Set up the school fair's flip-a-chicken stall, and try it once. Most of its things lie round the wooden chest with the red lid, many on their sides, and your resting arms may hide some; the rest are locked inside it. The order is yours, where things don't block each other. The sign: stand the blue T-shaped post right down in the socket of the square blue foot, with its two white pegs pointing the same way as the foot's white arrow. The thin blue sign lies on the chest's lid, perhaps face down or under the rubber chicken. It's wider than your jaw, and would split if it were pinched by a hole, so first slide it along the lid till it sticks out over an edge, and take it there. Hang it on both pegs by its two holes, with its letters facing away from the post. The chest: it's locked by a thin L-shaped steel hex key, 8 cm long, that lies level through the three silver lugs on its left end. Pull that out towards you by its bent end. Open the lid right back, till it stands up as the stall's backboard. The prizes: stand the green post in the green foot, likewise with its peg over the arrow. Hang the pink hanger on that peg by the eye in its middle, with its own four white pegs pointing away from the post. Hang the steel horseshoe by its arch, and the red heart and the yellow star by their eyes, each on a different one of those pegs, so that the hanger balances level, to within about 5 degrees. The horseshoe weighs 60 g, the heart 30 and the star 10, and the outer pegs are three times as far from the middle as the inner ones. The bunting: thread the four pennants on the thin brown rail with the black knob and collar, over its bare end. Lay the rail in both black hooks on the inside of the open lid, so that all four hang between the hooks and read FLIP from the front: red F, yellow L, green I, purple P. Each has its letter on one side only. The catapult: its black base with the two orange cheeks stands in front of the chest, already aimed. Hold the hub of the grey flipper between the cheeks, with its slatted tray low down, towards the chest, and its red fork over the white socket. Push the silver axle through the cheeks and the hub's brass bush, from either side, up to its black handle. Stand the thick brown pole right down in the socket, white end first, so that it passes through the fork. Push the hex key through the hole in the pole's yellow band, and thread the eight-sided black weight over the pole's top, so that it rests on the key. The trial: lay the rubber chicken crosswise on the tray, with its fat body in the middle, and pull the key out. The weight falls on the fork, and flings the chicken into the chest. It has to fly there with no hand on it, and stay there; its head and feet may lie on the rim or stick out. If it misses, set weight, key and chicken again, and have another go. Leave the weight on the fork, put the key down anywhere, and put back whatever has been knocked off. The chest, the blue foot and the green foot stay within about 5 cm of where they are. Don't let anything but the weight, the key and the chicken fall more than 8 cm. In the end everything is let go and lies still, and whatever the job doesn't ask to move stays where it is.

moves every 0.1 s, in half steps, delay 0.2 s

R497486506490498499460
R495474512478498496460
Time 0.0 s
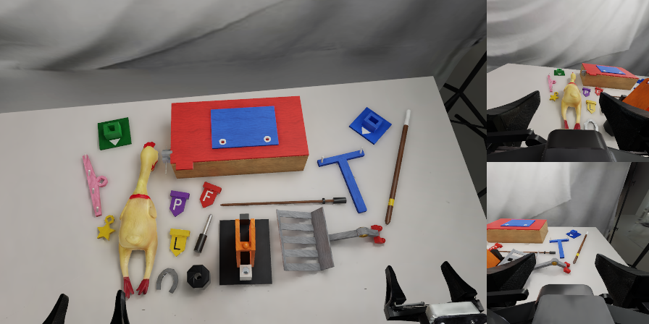C565 R582680281494526596600502506100 L433679269498519598599489504100

R492458525466496495460
R489448537462494493476
R487454555459494492489
R486460565457492490500
R485474575457492490500
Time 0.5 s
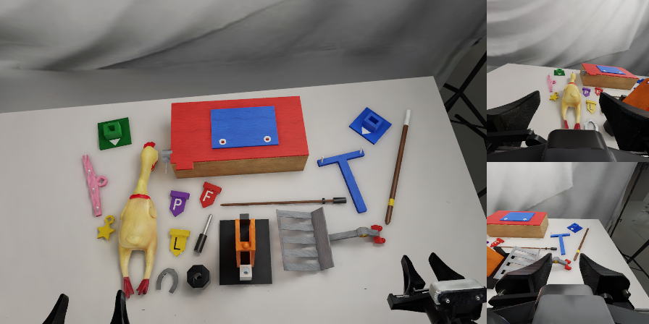C565 R580673286492547588600501508043 L433679269498519598599489504100

R485484579457492492500
R489494557470494493500
R489504559472494494500
R486512567468494493500
R489512563472494494500
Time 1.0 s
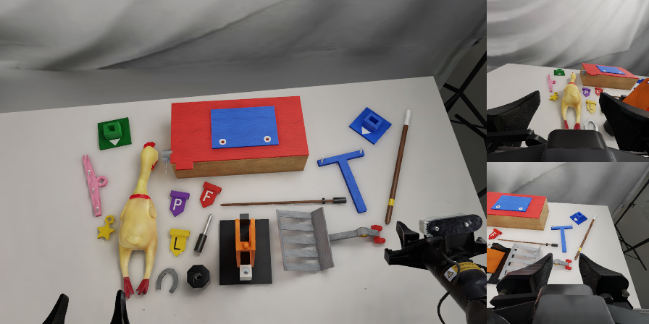C565 R578669300492569572599500512043 L433679269498519598599489504100

R488520565472494494500
R488530567470494493500
R488530567470494493500
R488538567472494494500
R486546565472492494500
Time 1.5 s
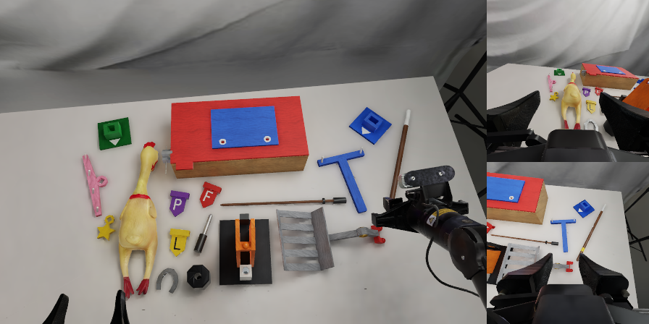C565 R575675314492583555599500515043 L433679269498519598599489504100

R486550565472492494500
R487556561472492494500
R487562557472494494500
R487564553472494494500
R490568547472494494500
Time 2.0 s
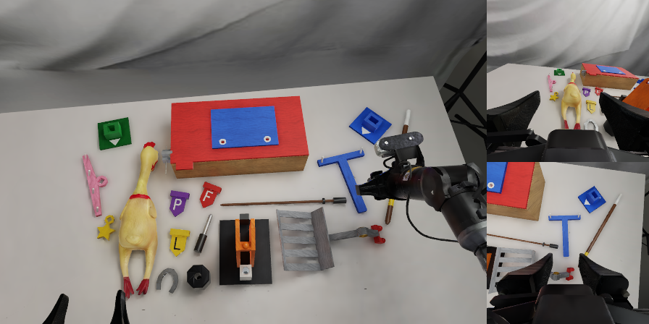C565 R573686328493593537598500518043 L433679269498519598599489504100

R490572543474494494500
R491570539476492494500
R494548526484494497500
R494540518486494497500
R495538514490496497500
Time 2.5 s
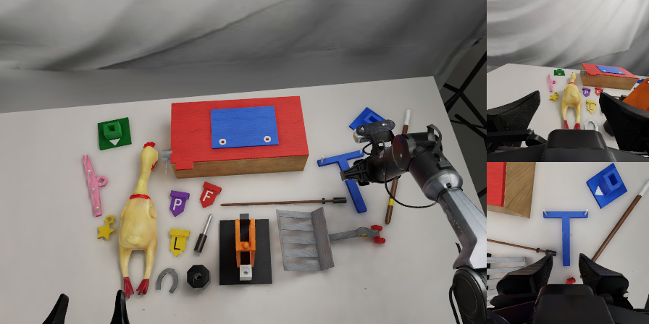C565 R571701336495598520598501521043 L433679269498519598599489504100

R495538514490496497500
R495536512490496497500
R497528512492496497500
R497516508496496498500
R498514504
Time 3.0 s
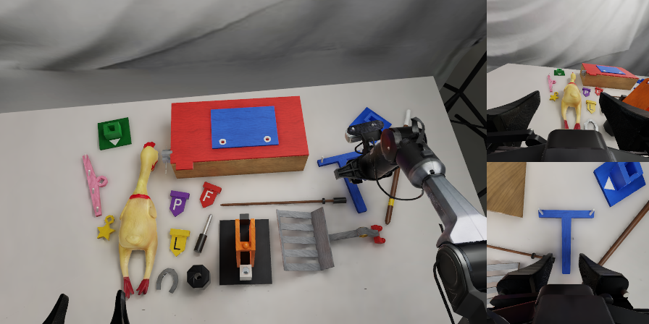C565 R570708339495599514598501522043 L433679269498519598599489504100

R498514504
R500516504
R500518504
R500520504
R500516504
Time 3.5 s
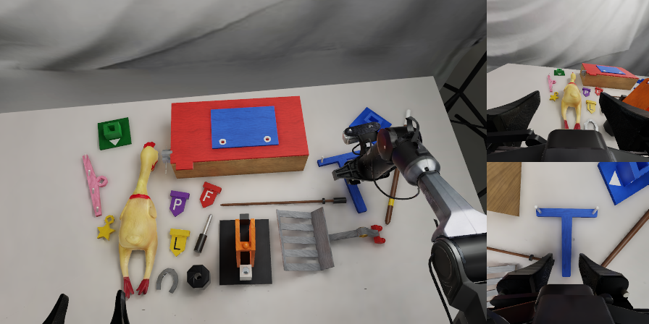C565 R570711339496599512598502522043 L433679269498519598599489504100

R500512504
R498508502
R498506502
R500506502
R500506502
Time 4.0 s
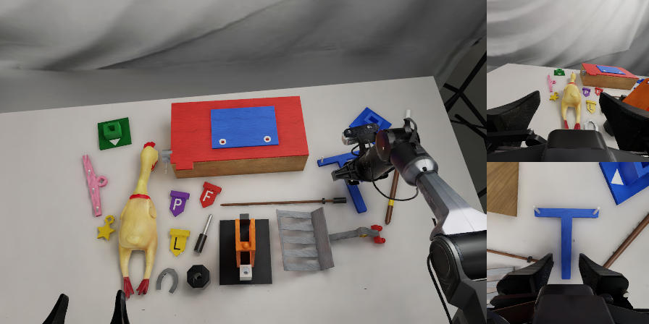C565 R570712340496599512597501522043 L433679269498519598599489504100

R500506502
R500504502
R500506502
R500504502
R500504502
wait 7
R500518502
R499538506
R499550506
R500554504
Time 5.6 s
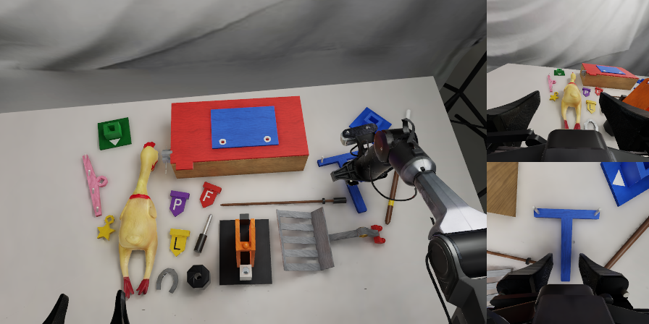C565 R570715340496599513597501523043 L433679269498519598599489504100

R498546504
R498536502
R498522500
R500510500
hold
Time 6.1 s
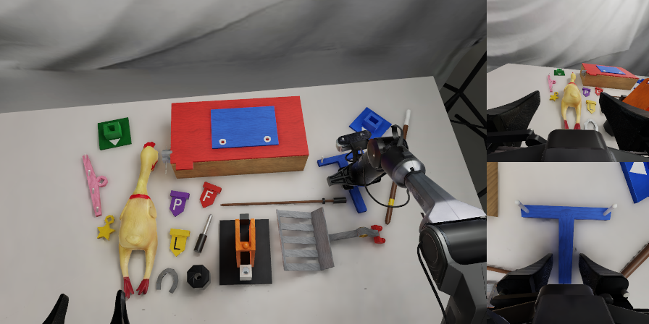C565 R570724341496599513597500523043 L433679269498519598599489504100

hold
R500500498500500500460
R500500498500500500460
R500500498500500500472
R500500498500500500479
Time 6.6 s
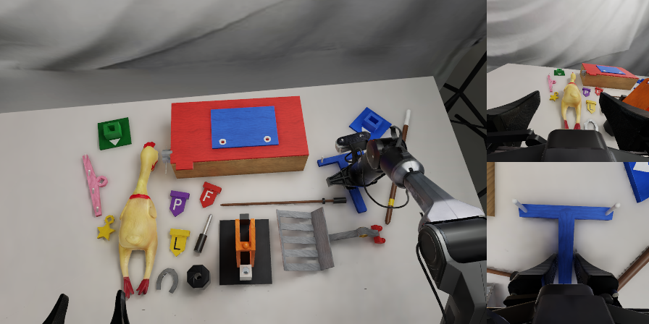C565 R570724341496599513597500524022 L433679269498519598599489504100

R500500498500500500479
R500500498500500500479
R500474498
R502448496
R516424483500508500490
R528404474500514500490
R544418460500522500490
R559444443498528500490
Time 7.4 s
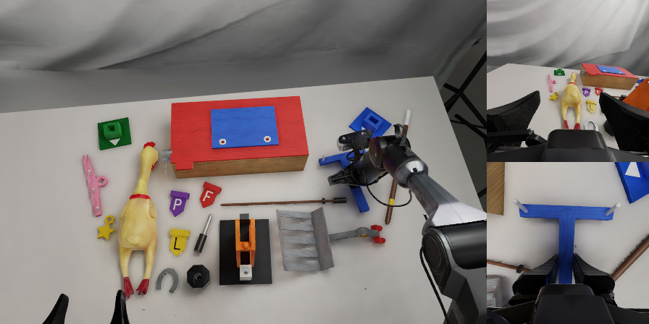C565 R570716340497599514597500523022 L433679269498519598599489504100

R564464431498532500490
R547476450498524500490
R542484451500524500490
R545488446502528500490
R552492434502532500490
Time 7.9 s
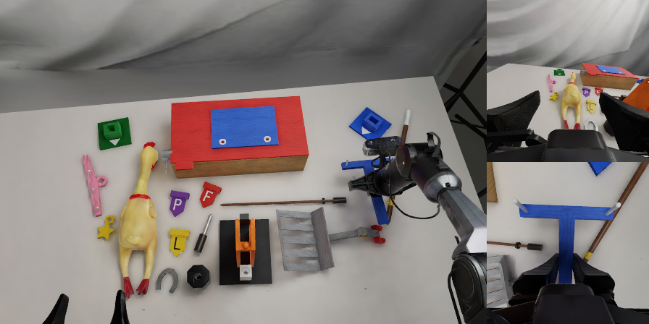C565 R580709328499599511600500507022 L433679269498519598599489504100

R542492455504526500490
R536498453504524500490
R537504447504526500490
R540508433504530500490
R532504451504524500490
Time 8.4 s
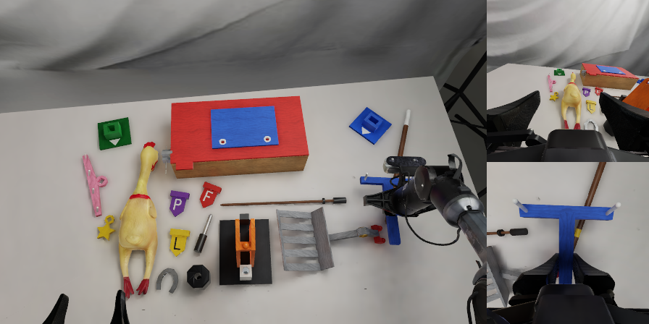C565 R588711315501599511600500490022 L433679269498519598599489504100

R528504450504524500490
R527508444506526499490
R530512430504530498490
R525508448504522500490
R521508448504522500490
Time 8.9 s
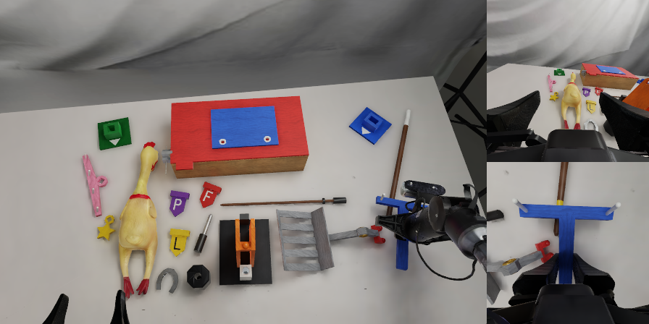C565 R593714301503599510597499474022 L433679269498519598599489504100

R519508445504522500490
R517510443504524500490
R514506455504520500490
R511512471504516500490
R508518483504512498490
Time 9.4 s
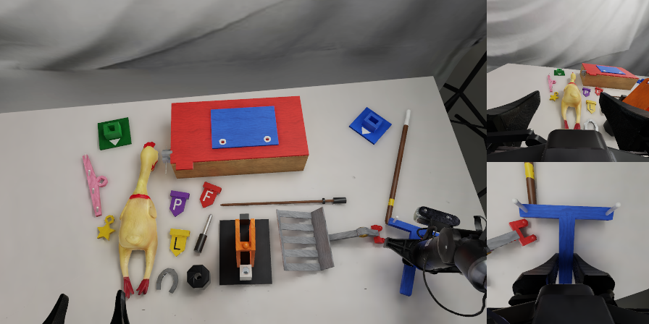C565 R596717289504599510592500462022 L433679269498519598599489504100

R507520489504510498490
R507516493502508500490
R504516496502506500490
R504518496
R504516498
